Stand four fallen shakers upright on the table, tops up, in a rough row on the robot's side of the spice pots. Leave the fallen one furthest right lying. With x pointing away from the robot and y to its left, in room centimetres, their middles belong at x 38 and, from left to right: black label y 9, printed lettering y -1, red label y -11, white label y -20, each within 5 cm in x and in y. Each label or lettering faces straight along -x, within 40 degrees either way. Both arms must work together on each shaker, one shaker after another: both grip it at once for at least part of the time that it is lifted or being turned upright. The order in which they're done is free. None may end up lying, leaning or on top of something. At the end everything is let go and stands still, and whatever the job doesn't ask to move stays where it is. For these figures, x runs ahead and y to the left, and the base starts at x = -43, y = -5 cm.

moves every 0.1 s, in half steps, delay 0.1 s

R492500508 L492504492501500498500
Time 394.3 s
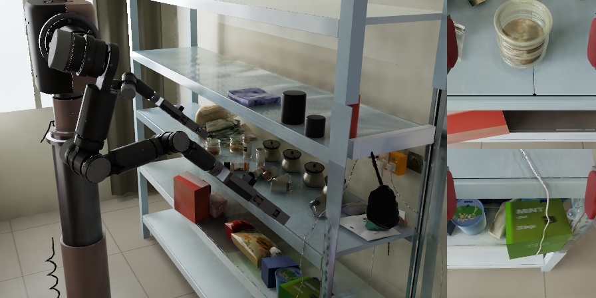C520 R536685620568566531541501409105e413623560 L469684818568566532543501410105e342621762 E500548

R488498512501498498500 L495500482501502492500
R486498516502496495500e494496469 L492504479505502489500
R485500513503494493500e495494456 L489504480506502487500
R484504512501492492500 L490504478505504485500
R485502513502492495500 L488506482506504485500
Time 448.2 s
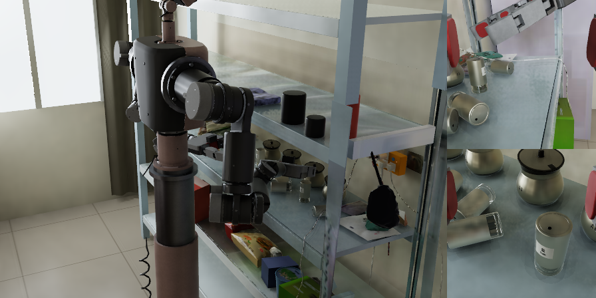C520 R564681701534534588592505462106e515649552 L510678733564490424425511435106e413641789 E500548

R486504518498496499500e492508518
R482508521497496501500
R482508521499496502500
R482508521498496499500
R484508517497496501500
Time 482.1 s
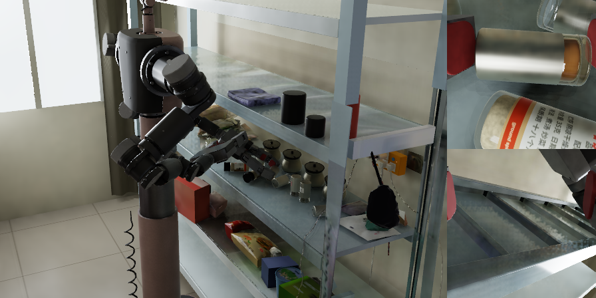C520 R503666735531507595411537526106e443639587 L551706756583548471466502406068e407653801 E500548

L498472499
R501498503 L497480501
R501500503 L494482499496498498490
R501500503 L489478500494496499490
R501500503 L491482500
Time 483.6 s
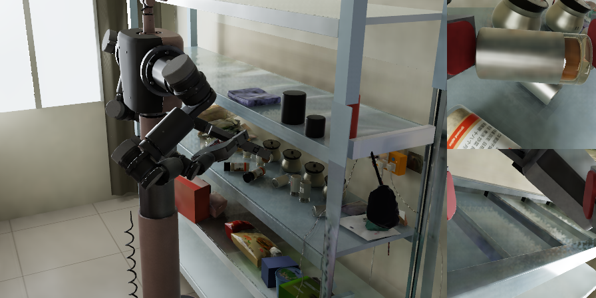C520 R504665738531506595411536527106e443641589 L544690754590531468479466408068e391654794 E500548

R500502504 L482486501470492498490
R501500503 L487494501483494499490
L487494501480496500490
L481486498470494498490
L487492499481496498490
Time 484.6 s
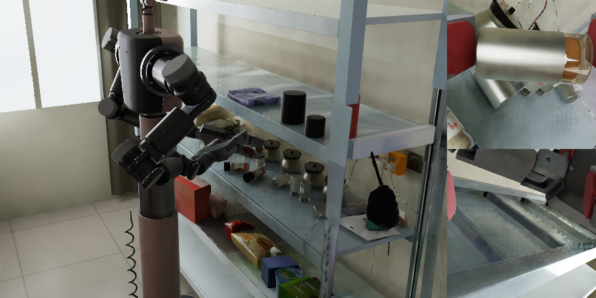C520 R504666738531506595411536527106e443641590 L536683754593513467485431430068e382653792 E500548

L487494501480498500490
L485494500480498500490
L478486499469498497490
L487494501481500498490
L487496499480500500490
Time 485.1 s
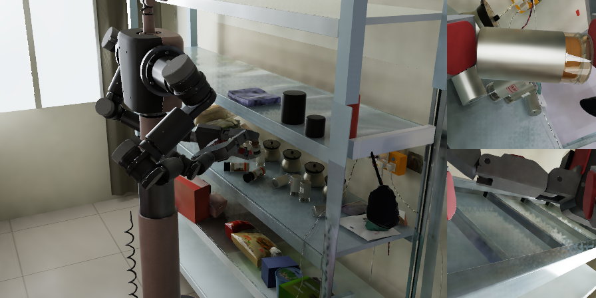C520 R504666738531506595411536527106e443641590 L532680754594504467486416448068e379652793 E500548

Re492500508 L481486498470500498490
Re492500508 L486492498481500498490
L485494500480500500490
L480486500470502498490
L487494499481502498490e504502519
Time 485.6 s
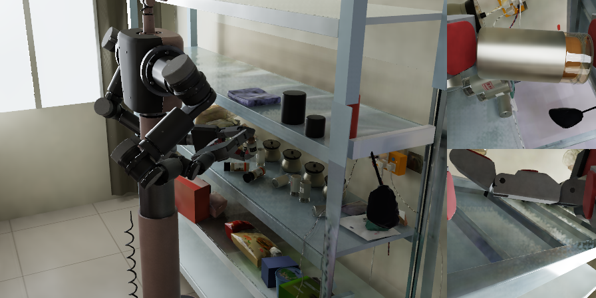C520 R504665738531506595411536527106e442641591 L527677754595495468484406469068e378652796 E500548

L487494499481502498490
L480486500470502498490
L487494499481502498490
L487492499481504498490
L481484498470504498490
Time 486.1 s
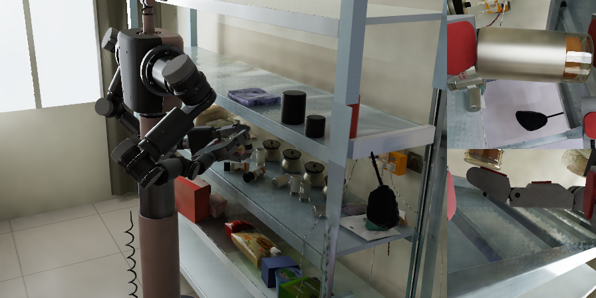C520 R504665738531506595411536527106e442641591 L523675754594487468482402489068e379653800 E500548

L486492498481502498490
L486492498481504498490
L481486498470506498490
L488492497481504498490
L490494498484504497490
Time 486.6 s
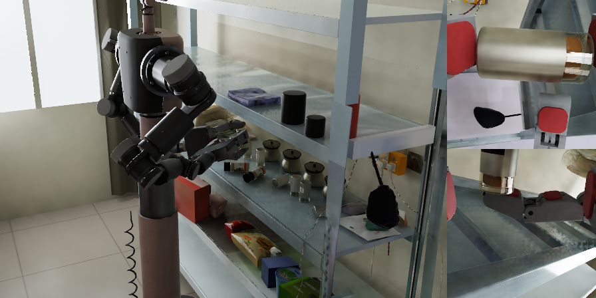C520 R504665738531506595411536527106e442641591 L519671754592477469481403513068e383653802 E500548

L485490500477506498490
L486490498481506498490
L487490499481506498490
L487492499481506498490
L489492500484506497490
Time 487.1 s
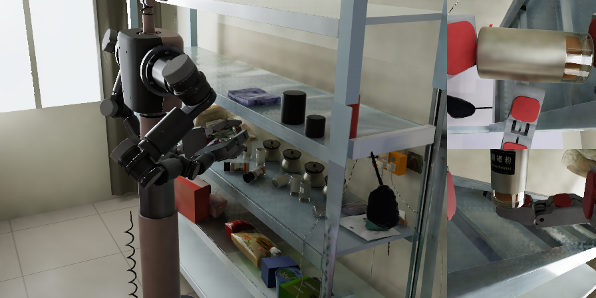C520 R504665738531506595411536527106e442641591 L515669754590470469480408533068e387654803 E500548

L492496499486504498490
L492494499487504499490e507500484
L492494499489504500490e504500486
L493494501489502500490
L492496499489504500490
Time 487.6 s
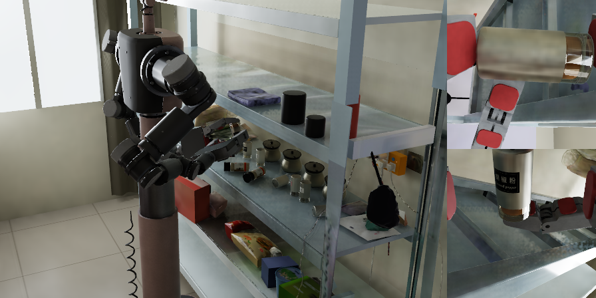C520 R504665738531506595411536527106e442641591 L512666753588464470480413545068e390654801 E500548

L494496499492504499490
L496496500492504499490
L496498498494502499490
L496498498
L496496500498502499490
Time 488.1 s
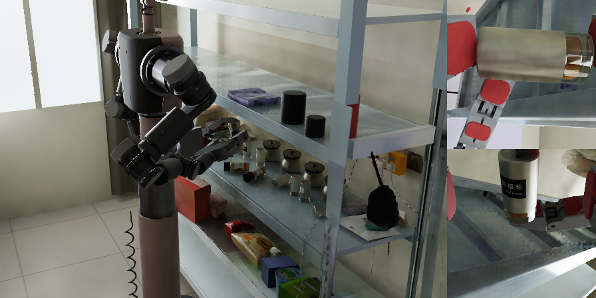C520 R504665738531506595411536527106e442641591 L511666753587461470481417552068e393654800 E500548

L496496500
L498498499498500499490e497500488
L496498500496500500490e498500486
L498498504
Re492500508 L496498500
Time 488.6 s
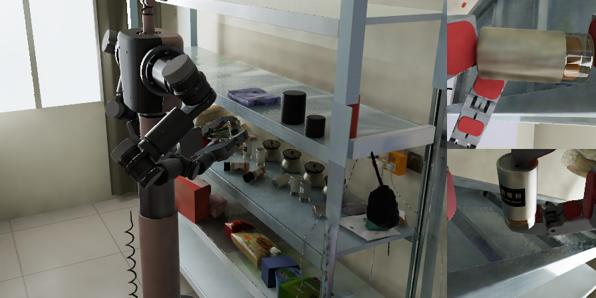C520 R504665738531506595411536527106e442641591 L510664753587460470481418554068e393654799 E500548

Re492500508 L496498500498502499490
L496498500
L496498498498500499490
L496498500
L498498499497502501490
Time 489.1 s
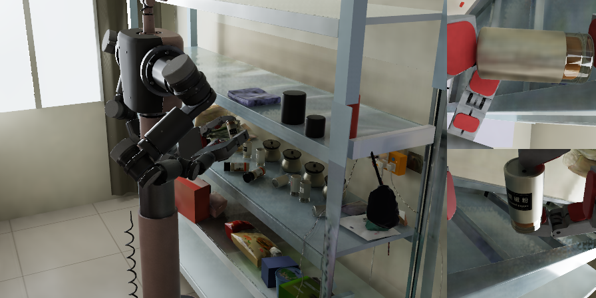C520 R505665738531506595411536527106e441641592 L509664754587460471481419555068e392654799 E500548

hold
hold
hold
hold
R502498510501498498464
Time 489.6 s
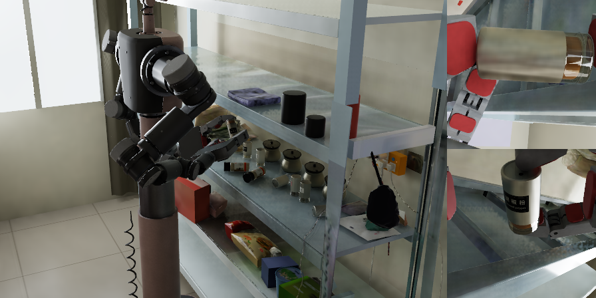C520 R504665738531506595411536527106e441641592 L509663754586459471481420556068e392654799 E500548

R503496519502498496464
R501494522502500495500
R501494522502500495500
R504494521504498495500
R506494522504498495500
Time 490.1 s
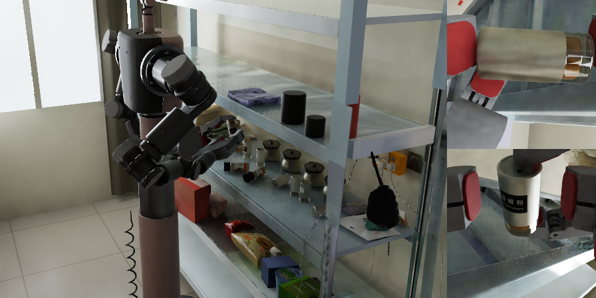C520 R505664743530503595412539527070e443643596 L509663754586459471481420556068e392654799 E500548

R506496522
R504494521
R502496514
R503498512
R503500512
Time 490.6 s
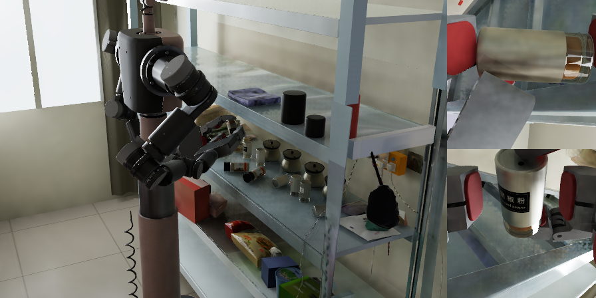C520 R506663748530501595412539527068e444645600 L509663754586459471481420556068e392654799 E500548

R505498513
R502498510500500500460
R500498504500500500460
R502500505499500497474
R502500510501500498480
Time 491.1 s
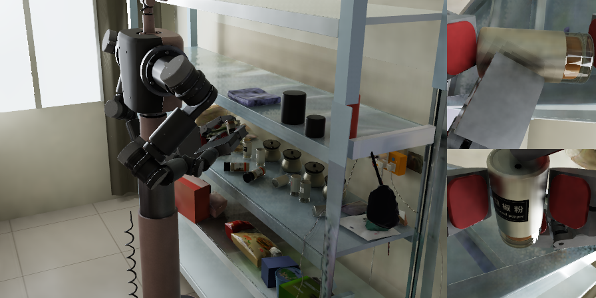C520 R506663751530501596412539527019e445646602 L508663752586459469482420557068e392654799 E500548

R504500511500500500490
R503500508500500500495
R503498508
R503502508
R501500507
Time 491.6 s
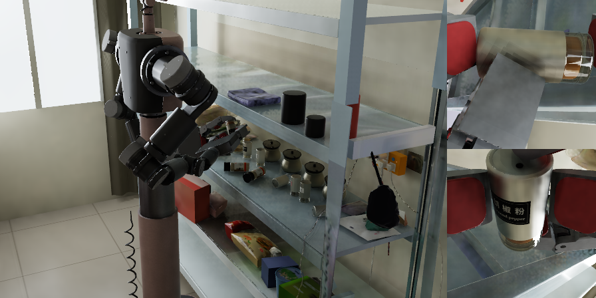C520 R507663753529501596412540527009e446647604 L508664752586459470482420557068e391654799 E500548

R502500505
R502500505
R502500505
R502500505
R500500504
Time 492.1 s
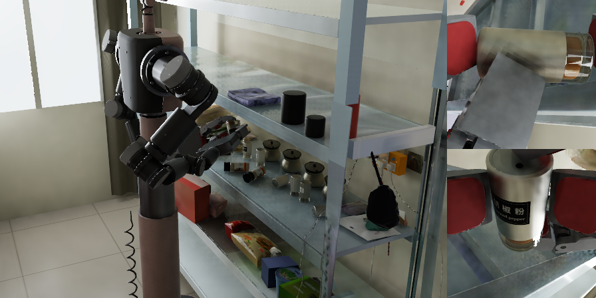C520 R507663755529501596412540527009e446648606 L509664754587460471482420557067e391654799 E500548

R502498505
R502498505
hold
hold
L498500499
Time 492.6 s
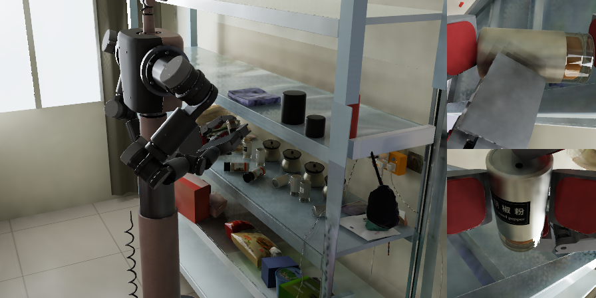C520 R508663756530501595412540527008e446648607 L509664754587459471481420556067e391654799 E500548

R500498500 L498498499
R500496500 L500496500
R500496500 L500496500
R500496500 L498496499
hold
R500498500 L500498500
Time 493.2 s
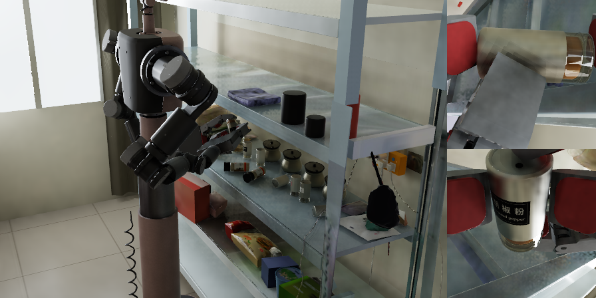C520 R508662756530501595412540527008e446648607 L509662754587459471481420556067e390654800 E500548

hold
hold
hold
hold
L498500499500500500540
L498500499500500500540
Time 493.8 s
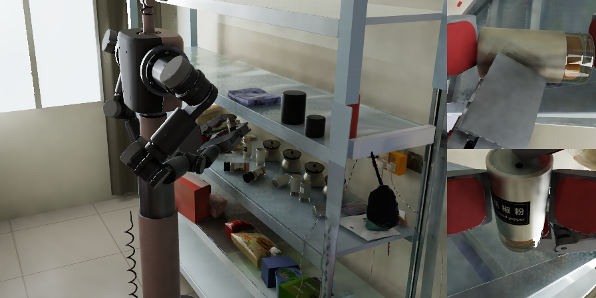C520 R508661756530501595412540527008e446648607 L509662754587459471481420556067e390654800 E500548

L498500499500500500540
L500500500500500500511
L492506503499500502510
L482508507
L479512508
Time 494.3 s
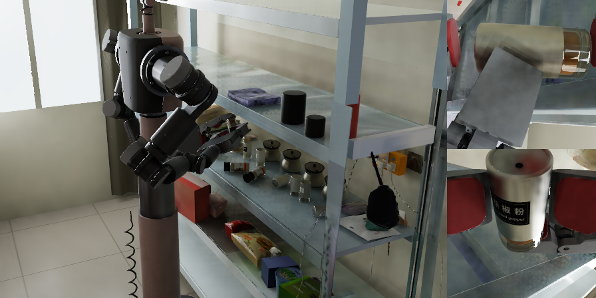C520 R508662756530501596412540527008e446648607 L508663754587459471481420556106e389654800 E500548

L477514507501500503500
L477514507e473498506
L476514509501500503500
L478514510
L484508506
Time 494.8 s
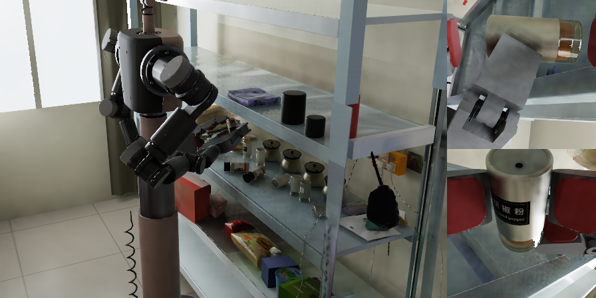C520 R508662756530501596412540527008e446648606 L501665756587461470483419556106e385654801 E500548

R508502492 L488508503501500503500
R516504483 L485512504
R518504479 L482514507
R518504479 L482512505501500503500
R520504480 L482512505
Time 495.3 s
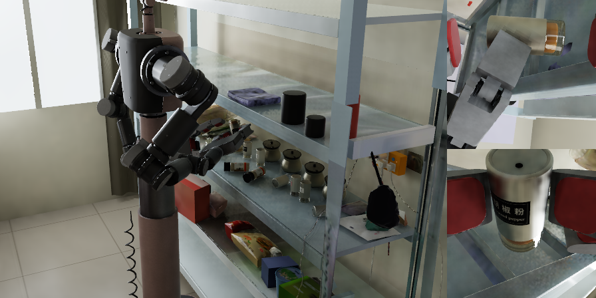C520 R511662752530501596412540527008e449648604 L497668757588462470484419556106e383654802 E500548

R516504483 L484510506
R516504483 L492506503
R518504479 L495504502
R518504479 L495502502
R517506481
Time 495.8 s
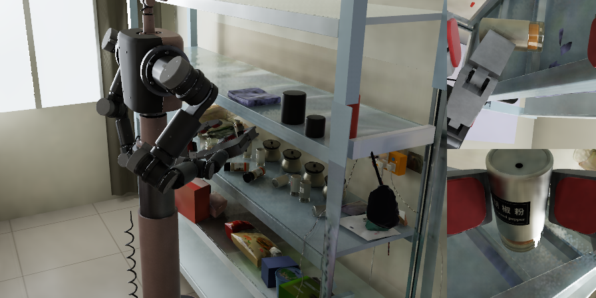C520 R516663747530501596412540527008e453648599 L494670758588463470485418556106e381653802 E500548

R517504481 L497502501
R517504481 L497502501
R517504481
R519504482
R519504482
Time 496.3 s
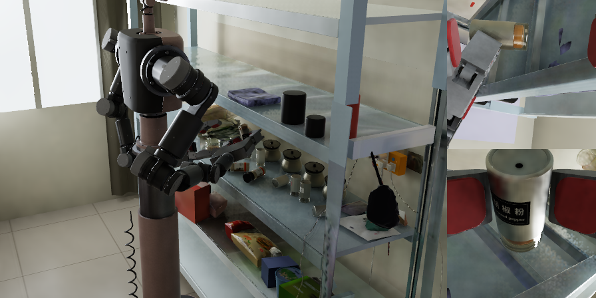C520 R520664742530501596412540527008e457648594 L493670758588463470485418556106e381653802 E500548

R518504479
R518506479
R516506483
R518506484
R521506483
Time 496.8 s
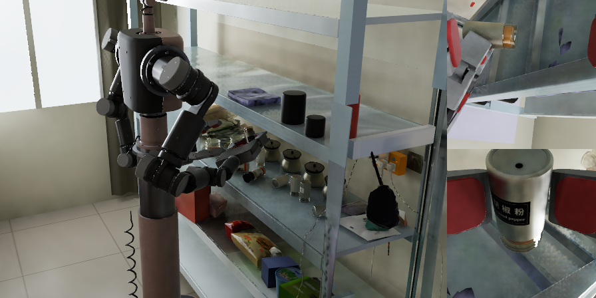C520 R526665737530501595412540527008e462647590 L493670758588463470485418556106e381653802 E500548

R520506485
R520508485
R521508483
R519506487
R519508491494502489499
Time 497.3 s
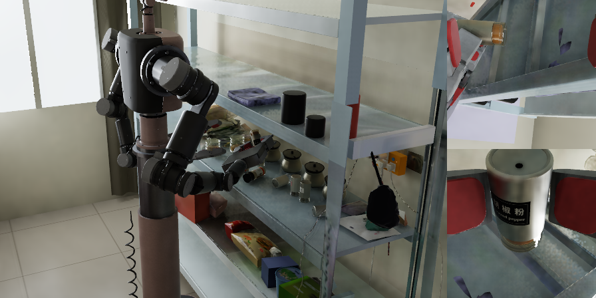C520 R531667732530501595412540527008e466646588 L493670758588463470485418556106e381653802 E500548

R521510492489502480499
R522512494485502474499
R523514497483504469499
R522512501483504469499
R520512504483502469499
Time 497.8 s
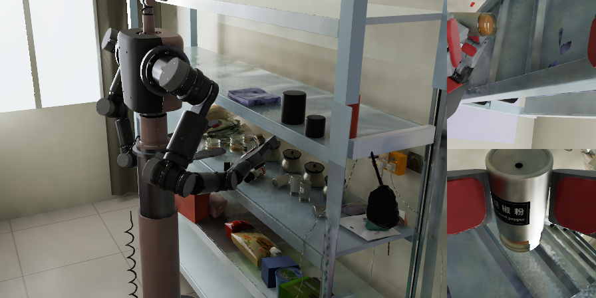C520 R537671731533506594424562522008e466646589 L493670758588463470485418556106e381653802 E500548

R520514509481502468499
R518514513481502468499
R515514515483500469499
R514514517481500470499
R514512517481500470499
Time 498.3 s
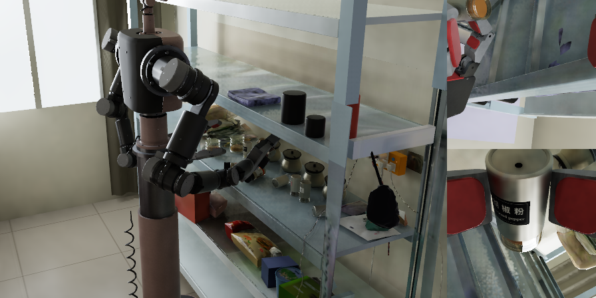C520 R542675734537512592448585510008e465649594 L493670758588463470485418556106e381653802 E500548

R512510518483500469499
R511512520481500470499
R511514520480500471499
R510512522481498470499
R508512521481498470499
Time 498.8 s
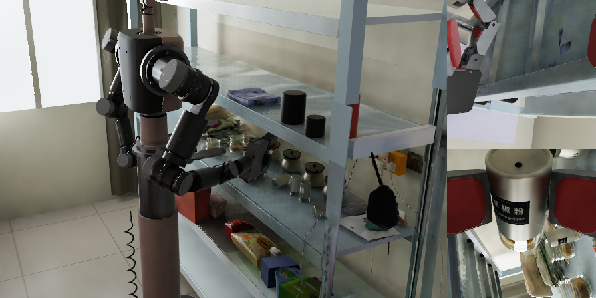C520 R545678739541518590475597492008e464651601 L493670758588463470485418556106e381653802 E500548

R508512521480498471499
R507512523480498471499
R507510523480496471499
R508510521480496471499
R508512521478496471499
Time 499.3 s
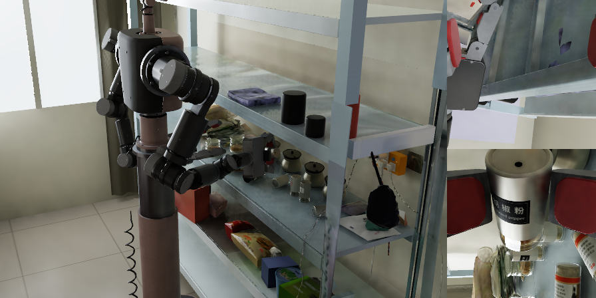C520 R547682745544523587503596472008e464652608 L493670758588463470485418556106e381653802 E500548

R507512523479496473499
R508510521480494471499
R508510521478494471499
R507512523477494472499
R507512523479492473499
